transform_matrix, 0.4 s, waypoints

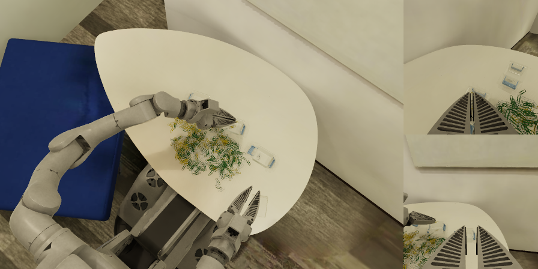R 450 -173 251, 91 11 -41, 12 -99 1, 20. L 655 54 77, 53 -58 -62, -74 -68 1, 3. Camera 231 -139 1383, 22 18 -96, 64 -77 0
right matrix: 0.403 0.119 0.907 0.450 0.056 -0.993 0.106 -0.173 0.914 0.008 -0.407 0.251; gripper: 0.020
left matrix: 0.421 -0.737 0.529 0.655 -0.452 -0.676 -0.582 0.054 0.786 0.006 -0.618 0.077; gripper: 0.003

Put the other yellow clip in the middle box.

right matrix: 0.403 0.120 0.907 0.450 0.057 -0.993 0.106 -0.173 0.914 0.009 -0.407 0.251
left matrix: 0.422 -0.737 0.529 0.655 -0.453 -0.676 -0.581 0.054 0.785 0.005 -0.619 0.066
